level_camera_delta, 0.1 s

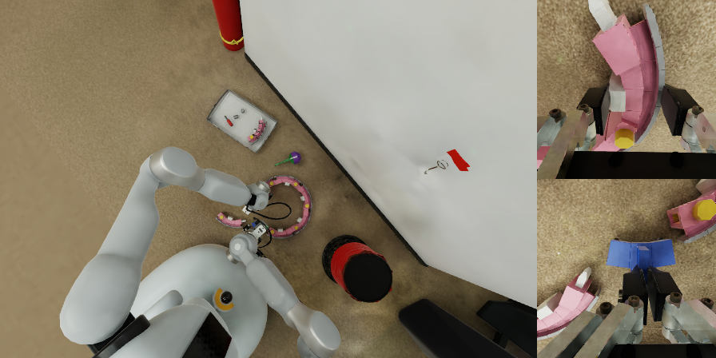R -56 1203 -160, 9 99 7, 65 0 -76, 8. L -15 1246 28, 10 99 12, -80 1 60, 47. Camera 1267, 0 100 6, 100 0 0

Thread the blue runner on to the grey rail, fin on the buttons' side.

R503500497500497499492 L500500500500500500474
